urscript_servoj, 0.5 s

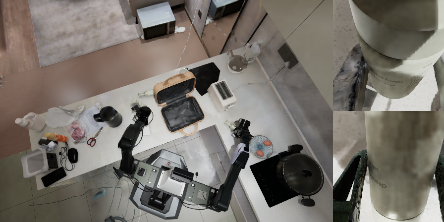R joints 0 148 -128 41 -10 108, 549 -361 31, 34 -16 -93, -87 32 -37, 47. L joints 1 108 -51 -20 23 -47, 437 400 133, 64 39 -66, 71 -63 31, 48. Camera 118 85 1426, 27 10 -96, 34 -94 0
servoj([-0.0015, 2.5907, -2.2335, 0.7132, -0.1667, 1.8932]) # right
rq_move(135) # right
servoj([0.0154, 1.8837, -0.8854, -0.3488, 0.4091, -0.8162]) # left
rq_move(135) # left

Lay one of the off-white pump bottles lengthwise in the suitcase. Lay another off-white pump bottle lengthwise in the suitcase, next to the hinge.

rq_move(245) # right
servoj([-0.2486, 1.8755, -1.1307, 0.0152, 0.4146, -1.3670]) # left
rq_move(249) # left
